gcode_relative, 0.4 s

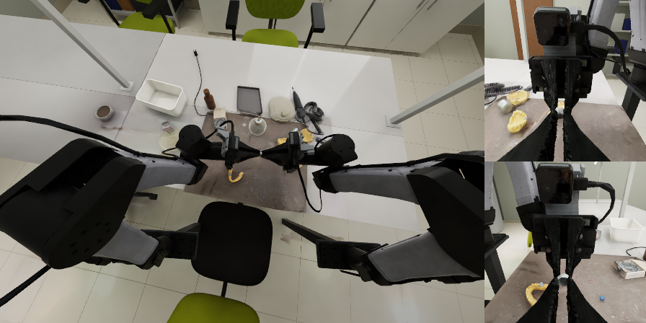R 299 -9 126, 0 100 -1, 100 0 -2, 10. L 299 18 131, -1 -100 -1, -100 1 1, 8. Camera 157 47 528, 28 3 -96, 5 -100 -2

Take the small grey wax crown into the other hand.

T1 G91 G1 X0.3 Y-0.1 Z0.0 A0.0 B0.0 C0.0 S7.5
T2 G91 G1 X0.0 Y0.0 Z0.0 A0.0 B0.0 C0.0 S4.8
